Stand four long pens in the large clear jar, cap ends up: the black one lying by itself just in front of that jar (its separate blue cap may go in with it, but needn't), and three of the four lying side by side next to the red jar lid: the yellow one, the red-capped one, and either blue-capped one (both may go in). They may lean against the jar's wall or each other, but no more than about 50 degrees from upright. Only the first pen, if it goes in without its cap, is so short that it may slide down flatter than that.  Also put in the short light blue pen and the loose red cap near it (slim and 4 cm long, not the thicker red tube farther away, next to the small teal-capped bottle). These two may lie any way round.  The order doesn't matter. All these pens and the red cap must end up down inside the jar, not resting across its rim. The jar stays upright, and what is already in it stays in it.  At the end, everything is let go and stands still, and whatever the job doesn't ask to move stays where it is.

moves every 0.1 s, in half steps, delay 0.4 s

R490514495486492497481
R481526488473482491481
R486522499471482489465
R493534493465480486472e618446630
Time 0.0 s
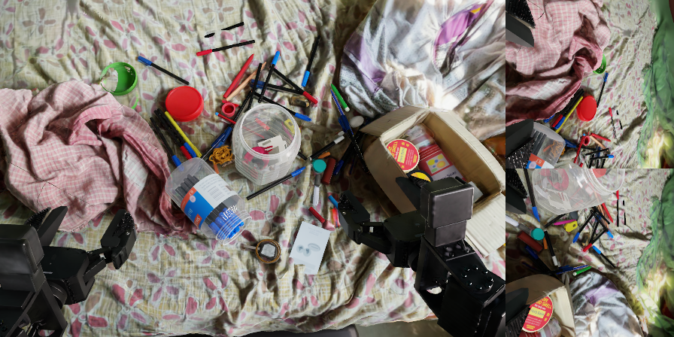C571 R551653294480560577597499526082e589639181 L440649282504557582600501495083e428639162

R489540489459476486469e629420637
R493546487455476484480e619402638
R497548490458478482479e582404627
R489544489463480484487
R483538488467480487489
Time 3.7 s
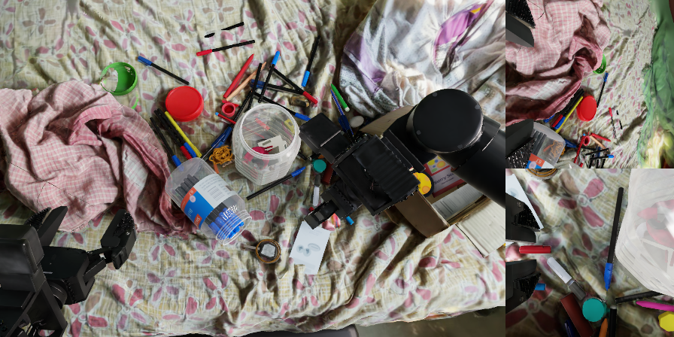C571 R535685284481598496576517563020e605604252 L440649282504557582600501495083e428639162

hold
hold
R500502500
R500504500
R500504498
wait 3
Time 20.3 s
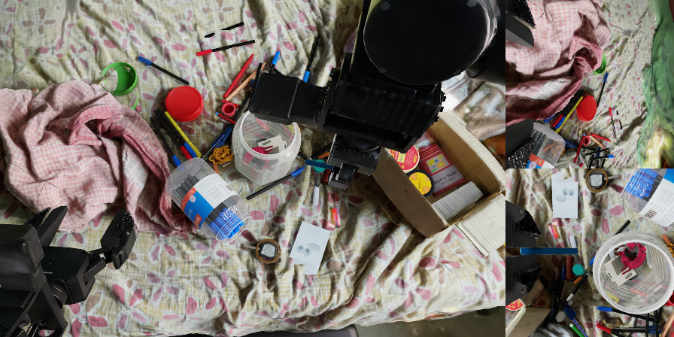C571 R536639295508599507527491596008e588552267 L440649282504557582600501495083e428639162

R453484546498462478492
R457494552500468480492
R473500531499482488492
R475512528499482488492
R464524537500472484492
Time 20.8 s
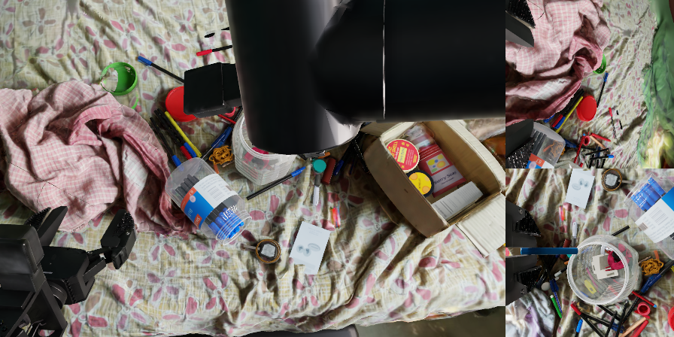C571 R524630304522597510492492599008e567535266 L440649282504557582600501495083e428639162

R468542523498472484492e460542518
R487550509497482490492e485550525
R493552493495488493492
R492538495499490494492
R494530497498492496492e499534514
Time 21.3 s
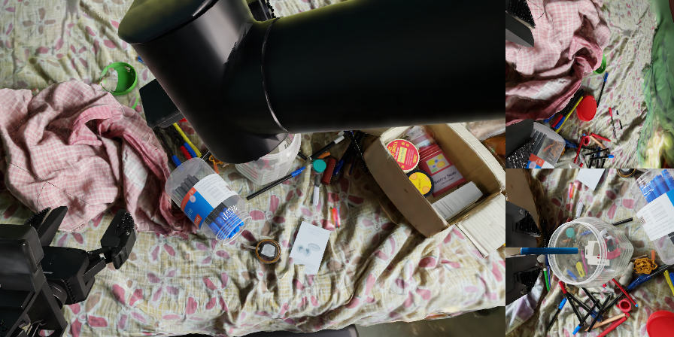C571 R515632314532593517467494594008e551533264 L440649282504557582600501495083e428639162

R496524502498494496492e506536517
R497526494496496498492
R496520496498496498492
R496514500500496498492
R496514500500496498492e505524509
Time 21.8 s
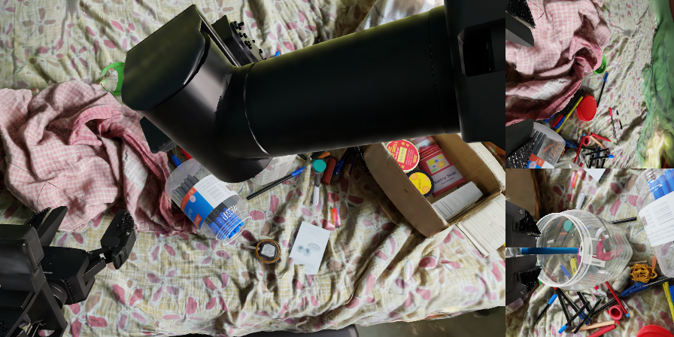C571 R513641315536591519457498590008e548542268 L440649282504557582600501495083e428639162

R498514500500496498492e509528511
R499518492496496500492
R498510496498498500514
R498504498500500500509
R500502500500500500507
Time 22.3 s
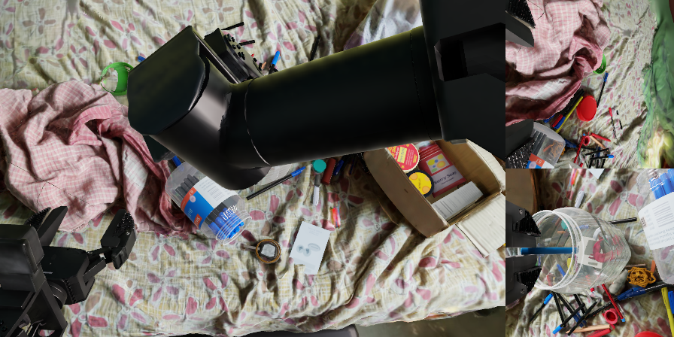C571 R513645315537590521454499589008e549547270 L440649282504557582600501495083e428639162

hold
hold
hold
hold
hold
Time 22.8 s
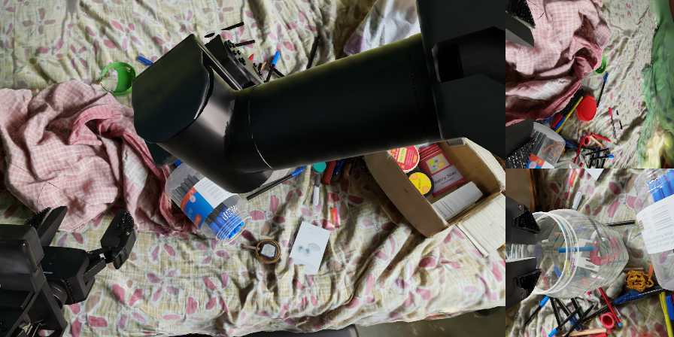C571 R513647314537591520453500588016e549549271 L440649282504557582600501495083e428639162

hold
hold
hold
hold
R504454498
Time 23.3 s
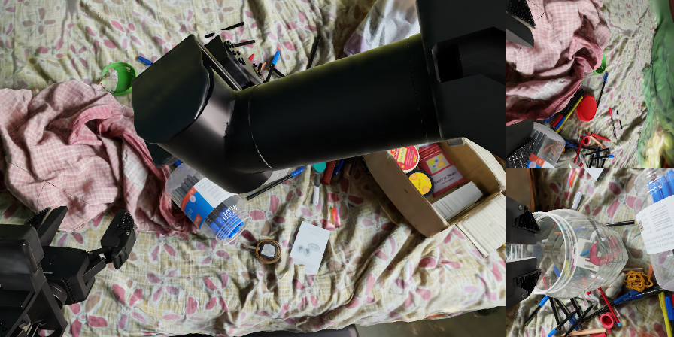C571 R513647314537591520453500588016e550548271 L440649282504557582600501495083e428639162

R508410497498500502500
R532428497497502512500
R557478490492502519500e614492501
R572506479488502521500e629512501
R565518474486500521500
R562522478488500523500
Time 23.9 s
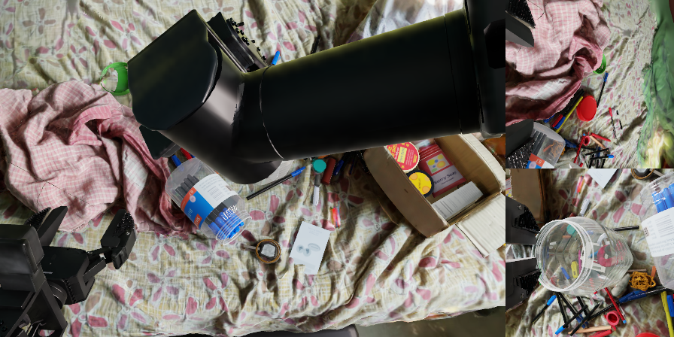C571 R514637314536592519453500588016e555544269 L440649282504557582600501495083e428639162

R560524480488502523500
R550542483485502525500
R540558484485502527500
R529548487488502519500
R509552493488502519500
